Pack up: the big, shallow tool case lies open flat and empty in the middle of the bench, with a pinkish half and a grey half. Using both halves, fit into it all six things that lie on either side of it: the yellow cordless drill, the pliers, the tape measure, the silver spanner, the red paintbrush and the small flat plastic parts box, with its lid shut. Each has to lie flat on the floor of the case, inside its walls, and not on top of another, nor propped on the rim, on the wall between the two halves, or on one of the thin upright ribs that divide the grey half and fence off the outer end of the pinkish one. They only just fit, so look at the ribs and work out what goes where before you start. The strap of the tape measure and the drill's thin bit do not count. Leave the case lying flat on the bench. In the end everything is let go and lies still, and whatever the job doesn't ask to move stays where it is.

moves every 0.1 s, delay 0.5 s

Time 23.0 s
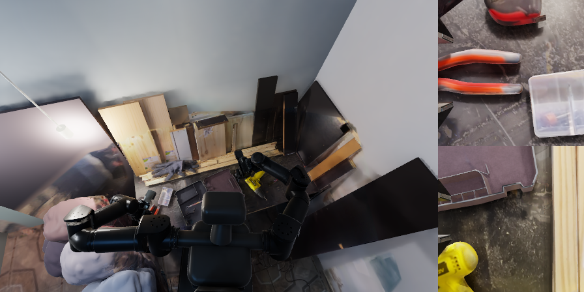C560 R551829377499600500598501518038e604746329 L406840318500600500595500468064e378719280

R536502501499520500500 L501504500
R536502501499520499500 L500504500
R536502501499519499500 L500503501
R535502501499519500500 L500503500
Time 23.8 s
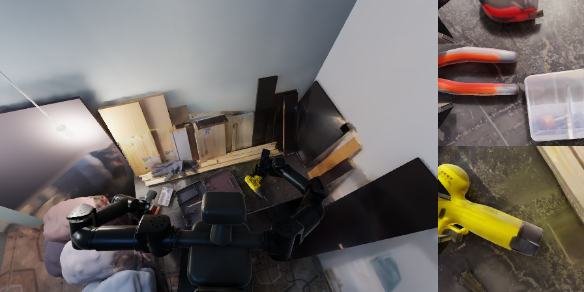C560 R578829380499600500593501464038e619745316 L406842319500600500595500468064e378721282

R536508501499518500500 L500504500
R523506499499511500500 L500502500
R519508500500509500500 L500502500
R519510501500510500500 L500502501
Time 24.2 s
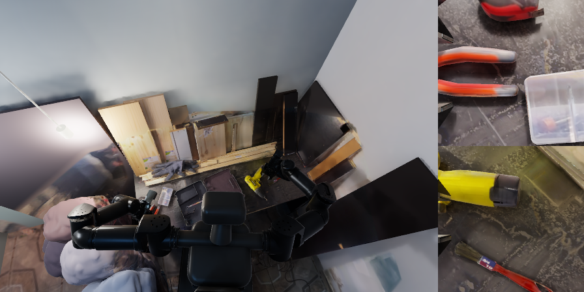C560 R592829381499600501580501440038e624745311 L406844319500600500595500468064e378721282

R522511499499510499500 L500502501
R513507499499506500500 L501501500
R509507499500505500500 L501501500
R509509500500505500500
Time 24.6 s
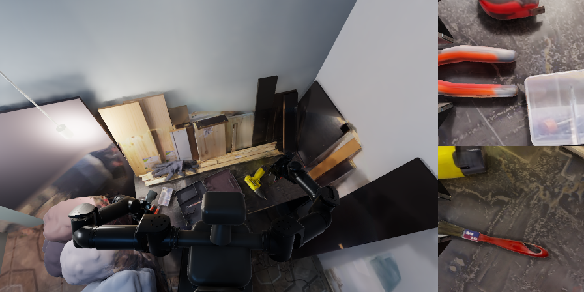C560 R601831382499600501569501428038e626744309 L406845319500600500595500468064e378722283

R509510499499505500500
R507508499499504500500
R505506499500503500500 L500501500
R505506499500503500500
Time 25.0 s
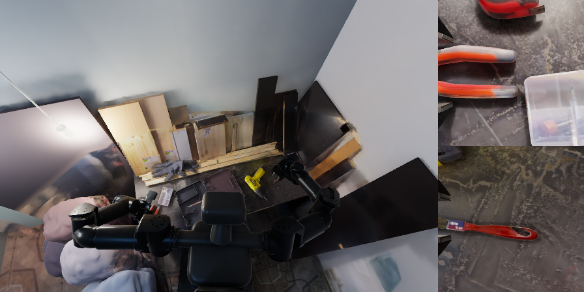C560 R607833383500600501560501420038e625745308 L406845319500600500595500468064e378722283

R505506499500503500500
R505506499500503501500
R504506499499503501500
R502504498
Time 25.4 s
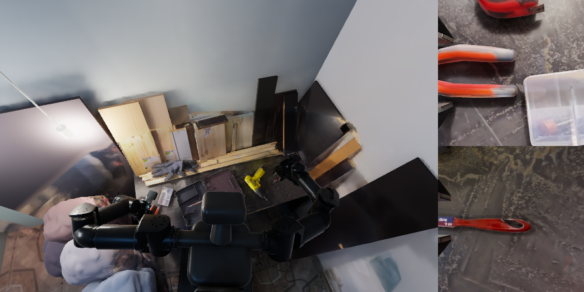C560 R610836383500600501556501417038e625746308 L406845319500600500595500468064e378722283

R500502499
R500502499
R500502499
hold
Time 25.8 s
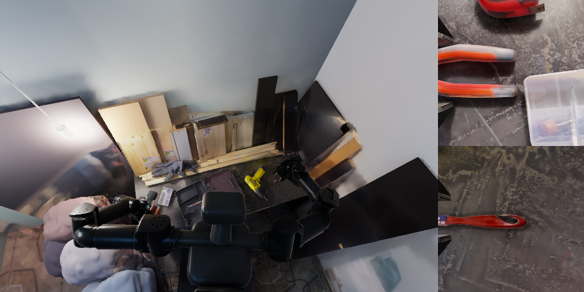C560 R612838383499600501552501415038e625746308 L406845319500600500595500468064e378722284

hold
hold
hold
hold
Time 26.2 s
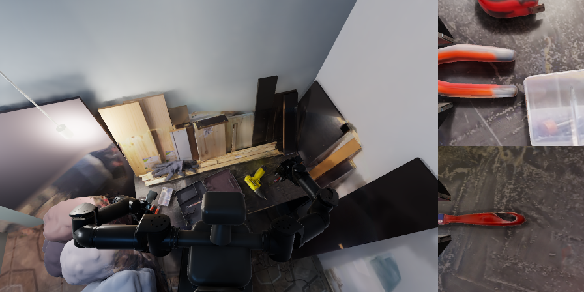C560 R612838383499600500552501415038e624747308 L406845319500600500595500468064e378722284

hold
L500500500500500501470
L500500500500500501470
L501500500500500500479
L500500500500500500486
L500500500500500500486
L500500500500500500486
L500491500
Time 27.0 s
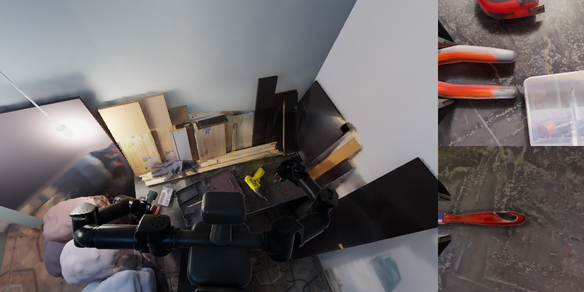C560 R612838383499600500552500415038e624747308 L406845319500600500595501468050e378722284

L500483500
L501471503
L502464505501501500490
L513468507501503500490
L523475510502505500490
L533485509501506499490
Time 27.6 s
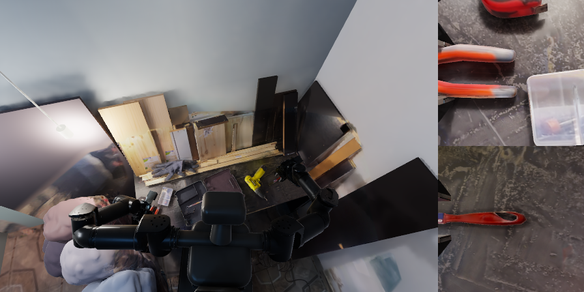C560 R612838383499600500552500415038e624747308 L406843318500600499595500468050e378721282

L536491509501506500490
L538496508501506500490
L538498507501507499490
L538499507501507499490
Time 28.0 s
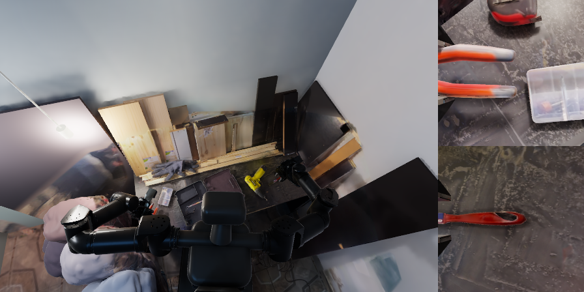C560 R612838383499600500552500415038e624747308 L411831318500600499594500465050e378718279

L538499506501507499490
L539499506500507499490
L538499505500507500490
L538499506501507500490
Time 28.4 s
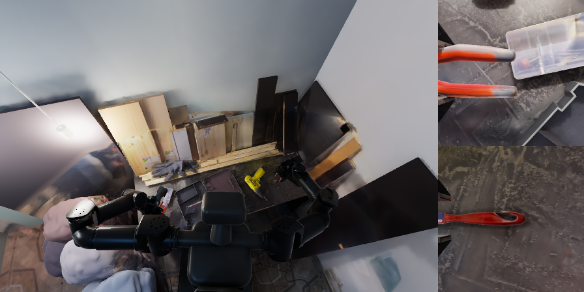C560 R612838383499600500552500415038e624747308 L423829320499600499591500459050e378721285

L538499506501507499490
L538499505500507499490
L537499506500506500490e518525525
L537499507501506500490e520526524
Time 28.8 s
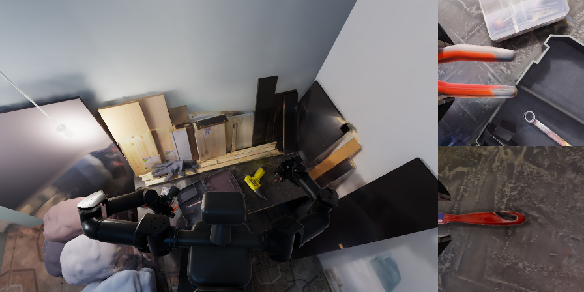C560 R612838383499600500552500415038e624747308 L440829322499600499586500450050e382729297

L539500505500506499490
L538500505500506499490
L537500507501506500490
L522500505500504500490
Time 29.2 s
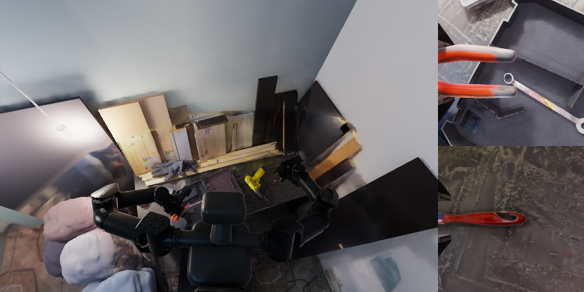C560 R612838383499600500552500415038e624747308 L454829324499600500581501442050e388736308

L519500504500503499490
L519501505501503500490
L523500505501503500490
L514500504
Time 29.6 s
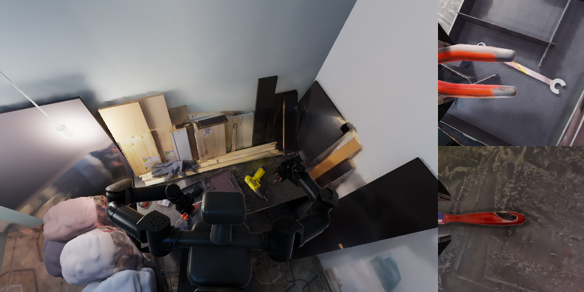C560 R612838383499600500552500415038e624747308 L469829325500600500576500435050e396744317

L510503504500502500490
L508505503
L509505503
L507504503501501500490
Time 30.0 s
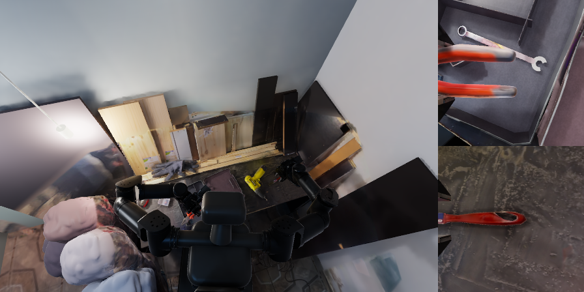C560 R612838383499600500552500415038e624747308 L476830326500600500574500432050e402748322

L506504502
L505503501500501500490
L506503501
L506503502500502500490
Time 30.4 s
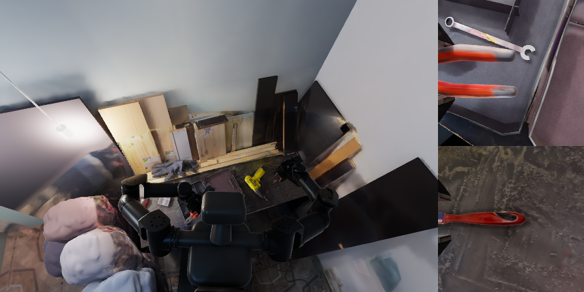C560 R612838383499600500552500415038e624747308 L481832327500600499572499431050e406750325

L504502501
hold
Le501496504
Le501496504
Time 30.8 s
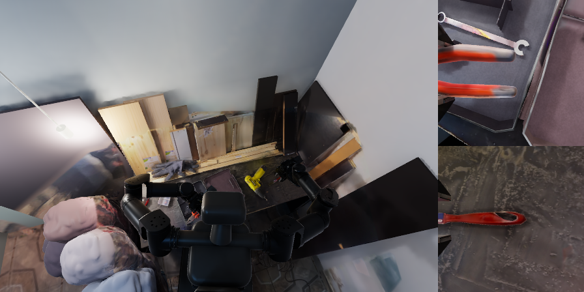C560 R612838383499600500552500415038e624747308 L483833327500600500571500430050e409751326

L500499503
hold
hold
hold
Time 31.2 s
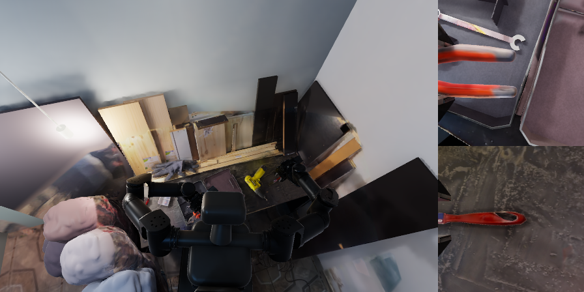C560 R612838383499600500552500415038e624747308 L484834326500600499570499429050e410752327

hold
hold
hold
R501501500 L500502500
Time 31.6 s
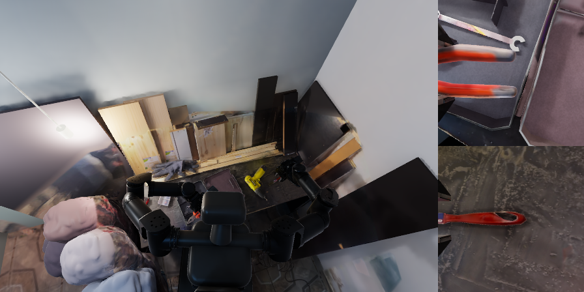C560 R612838383499600500552500415038e624747308 L484834327500600500570500429050e410751328

R501502501 L500505499
R502503501 L500506499500499501490
R502503501 L499507498
R503503501 L499507499
R502503502 L499508499
R502503502 L499507499
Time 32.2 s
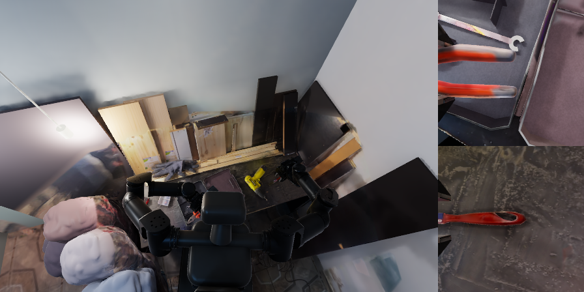C560 R612839383499600500552501414038e624747308 L484834327500600500570500428050e410751328

R502503503 L499507498
R502502503 L499507499
R502502502 L499508499
R502502502 L499508499
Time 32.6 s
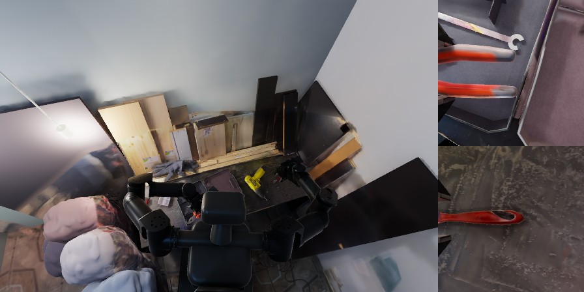C560 R613840383499600500552500414038e624747309 L485836327500600500570500429050e411752328

R502503502 L499507499
R502503502 L499507499
R502503502 L499507499
R502502502 L499507498
